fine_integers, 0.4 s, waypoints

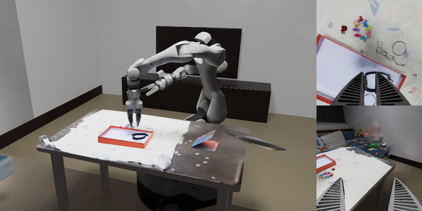R 354 -244 157, 93 4 -37, 3 -100 -1, 119. L 543 151 79, 0 0 -100, -99 16 0, 29. Camera 955 1754 808, -32 -88 -34, -94 34 0
35413,-24438,15669,-25771,-315,-17443,11921,54250,15056,7907,20318,-23948,44,2851

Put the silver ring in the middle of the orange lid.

35413,-24438,15669,-25771,-315,-17443,11919,50153,8152,6742,20354,-23904,-31,2988
